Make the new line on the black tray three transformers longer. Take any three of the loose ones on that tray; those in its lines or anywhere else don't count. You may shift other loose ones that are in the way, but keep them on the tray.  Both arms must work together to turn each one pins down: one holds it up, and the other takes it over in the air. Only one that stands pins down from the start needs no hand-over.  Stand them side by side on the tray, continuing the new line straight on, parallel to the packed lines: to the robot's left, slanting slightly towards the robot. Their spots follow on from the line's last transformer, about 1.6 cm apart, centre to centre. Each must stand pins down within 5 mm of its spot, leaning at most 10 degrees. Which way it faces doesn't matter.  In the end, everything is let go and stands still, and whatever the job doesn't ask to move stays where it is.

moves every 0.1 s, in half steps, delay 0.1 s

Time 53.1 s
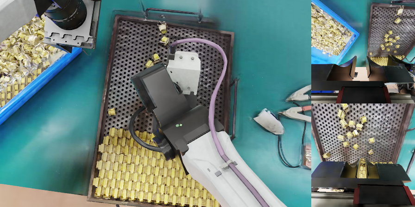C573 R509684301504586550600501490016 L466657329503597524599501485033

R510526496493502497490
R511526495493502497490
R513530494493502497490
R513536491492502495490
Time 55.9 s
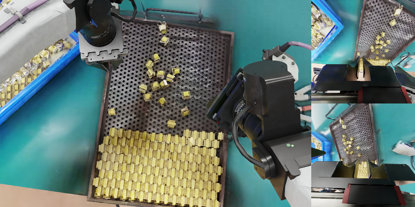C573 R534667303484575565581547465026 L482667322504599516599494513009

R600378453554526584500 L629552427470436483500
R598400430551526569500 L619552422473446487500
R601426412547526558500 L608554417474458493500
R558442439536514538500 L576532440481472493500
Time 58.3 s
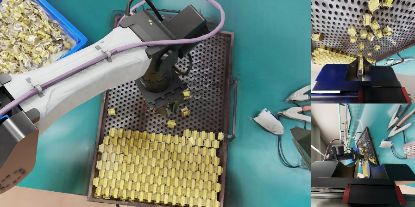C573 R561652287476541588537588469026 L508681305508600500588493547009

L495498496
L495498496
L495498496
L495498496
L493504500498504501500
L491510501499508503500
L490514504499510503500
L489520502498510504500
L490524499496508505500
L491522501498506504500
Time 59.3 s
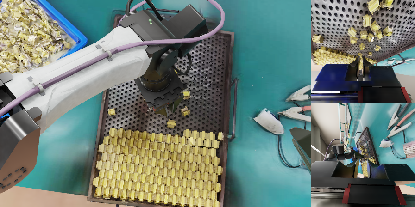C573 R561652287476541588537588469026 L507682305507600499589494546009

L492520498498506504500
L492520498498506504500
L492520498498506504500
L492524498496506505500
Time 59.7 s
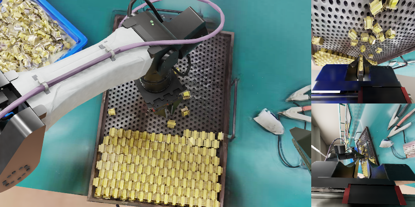C573 R561652287476541588537588469026 L507684305506600498589496545009

L492524498496504505500
L492522498498504504500
L493514500
L494510499
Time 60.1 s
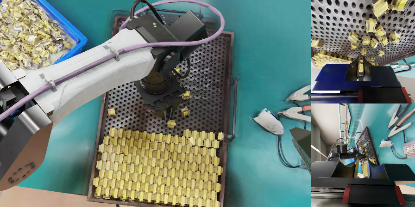C573 R561652287476541588537588469026 L506687304504600496589498545009

L494510499
L493510500
L493510500
L494510499
L494510499
L493510500
L494510499
L494510499
L493510500
L493510500
L494510499
L494510499
L494510499
L493510500
L494510499
L494510499
L494510499
L494510499
L494510499
L494508499
L494508499
L496508500
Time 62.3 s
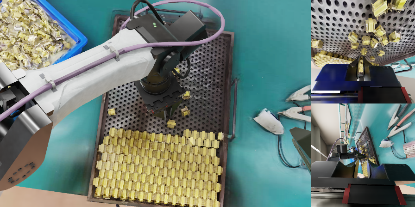C573 R561652287476541588537588469026 L506687304504600496590498544009

L496508500
L502504496
L506500491500502500500
L512498485500500500500
L517498482500496500500
L519498478500494500500
L523498473500492500500
L527498471500490500500
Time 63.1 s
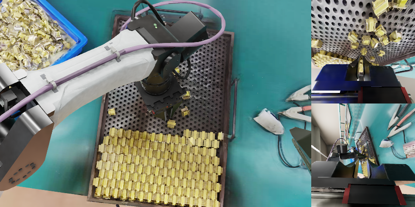C573 R561652287476541588537588469026 L507687303504600496590499545009

L527498471500488500500
L523498473500496500500
L521498473500502500500
L515498479
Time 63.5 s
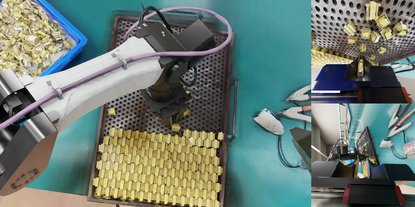C573 R561652287476541588537588469026 L509687300504600496589499546009

L511498484
L509498487
L509498487
L509498487
L510498489
L508498490
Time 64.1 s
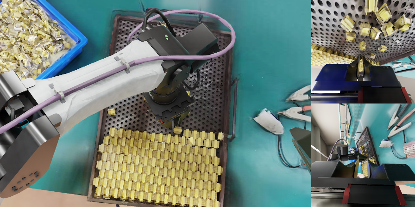C573 R561652287476541588537588469026 L510687299504600496589499545009

L504498495
L503498498
L502498496
L502498496
L502498496
L502498496
L502498496
hold
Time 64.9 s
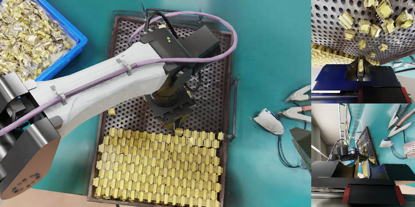C573 R561652287476541588537588469026 L511687298504600496589499545009

hold
L497498507
L491498515500496500500
L491482523502494496500
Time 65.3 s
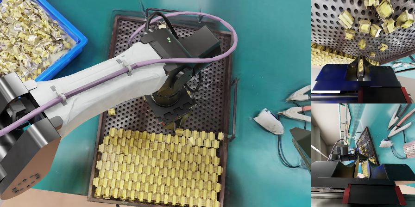C573 R561652287476541588537588469026 L511687298504600496589499546009

L491466530506494494500
L495442529511504488500
L496418531517516482500
L491412527525554479500
L486414523532588480500
L474444519535624487500
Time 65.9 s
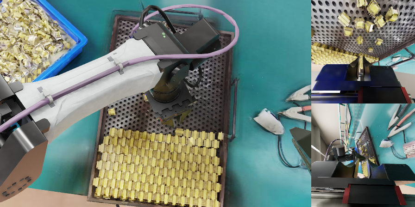C573 R561652287475541588537588469026 L511681299508600499593492535009

L467474516537648495500
L466492521539664501500
L471494528540672503500
L481488538544676503500
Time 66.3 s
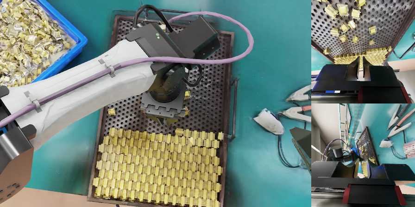C573 R561652287475541588537588469026 L506680299511599502595490469009

L486486549545676504500
L494482558546678506500
L504474566548678505500
L517470567548678505500
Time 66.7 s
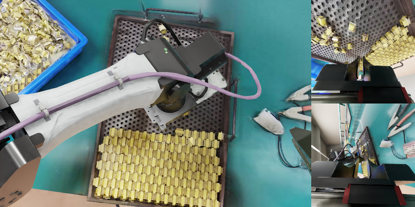C573 R561652287475541588537588470026 L503683300511599504540499408009

L526466567549678507500
L534464557544656505500
L536464546539636506500
L531462537532592501500
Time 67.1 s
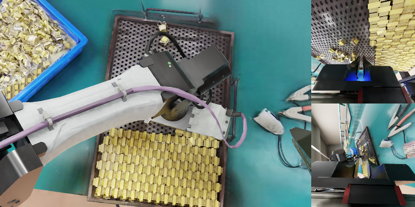C573 R561652287475541588537588470026 L505684305512599507462511408009

L521460534524556497500
L515458531520530494500
L511458529517516494500
L510458527516510492500
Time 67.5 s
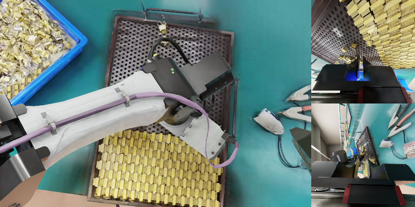C573 R561652287475541588537588470026 L507685306513599508437514423009

L509460525516508492500
L509460525515506490500
L508460523513504491500
L508460523513504491500
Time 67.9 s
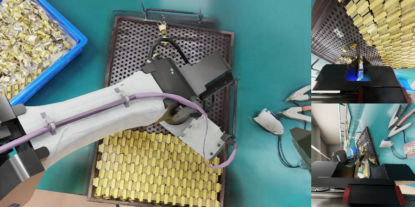C573 R561652287475541588537588470026 L507685306513599508436515425009

L508460523513504491500
L508460523513504491500
L508460523513504491500
L508460523513504491500
L508460523513504491500
L506464520512502492500
L504478517510500496500
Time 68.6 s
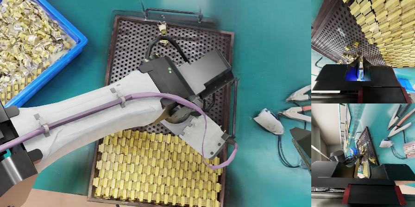C573 R561652287475541588537588470026 L508681307516598511435519426009

L499494510
L497504507
L497504507
L497504507
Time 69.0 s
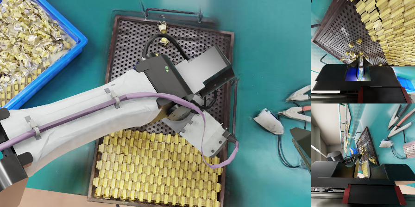C573 R561652287475541588537588470026 L508679308517598514435522427009

L499504506
L498504504
L498504504
L498504504
L498504504
L502508506501510502520
L505512508503520505520
L509516506503526505513
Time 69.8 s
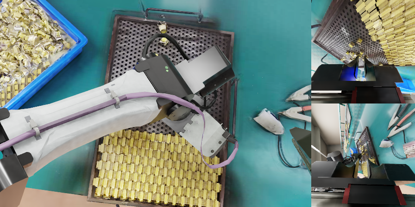C573 R561652287475541588537588470026 L508679309517597514433522429023

L506516506503520505500
L502516503500512504500
L501518502499506503500
L498518501
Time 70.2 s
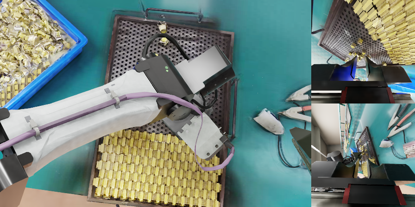C573 R561652287475541588537588470026 L509679310518597515427523435029

L497518499
L497516499
L497516499
L498514501
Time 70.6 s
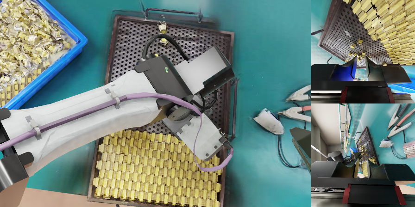C573 R561652287475541588537588470026 L509679310518597515427523436029

L498514501
L497514499
L497514499
L497514499
L498514501
L498514501
L499512498
L499514498
L499512498
L498512501
L497512499
L499512498
L499512498
L497512499
L498514501
L498512501
L499512498
L499514498
L499516498
L497522499498500504500
L496528498497500507500
L494532499495500508500
L493536497495500508500
L492542495494500509500
L491546496495498510500
L490552495493498512500
L490556495491500513500
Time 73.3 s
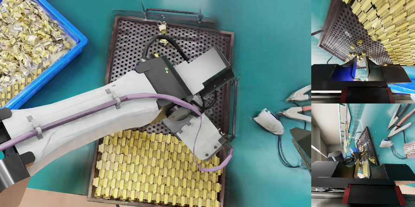C573 R561652287475541588537588470026 L509680310518597515426523436029

L490554495491498513500
L490546495493500512500
L492538495494500509500
L493532497495500508500
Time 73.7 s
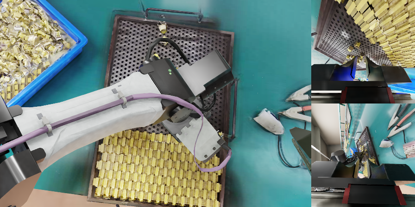C573 R561652287475541588537588470026 L509683309515598513426520436029

L493532497495500508500
L493532497495500508500
L493532497495498508500
L493532497495498508500
L493528497496498505500
L496520498
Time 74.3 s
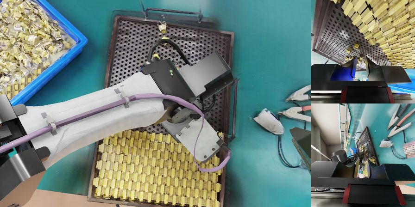C573 R561652287475541588537588470026 L509685309514598513426519436029

L496518498
L496518498
L494518499
L493518497
L495518496
L495518496
L495516496
L493518497
L495518496
L493518497
L496516498
L496516498
L496516498
L496516498
L496516498
L496516498
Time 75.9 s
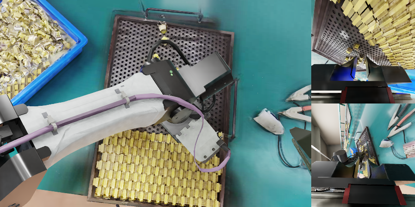C573 R561652287475541588537588470026 L509685309514598513426519436029

L496514498
L499506498
hold
hold
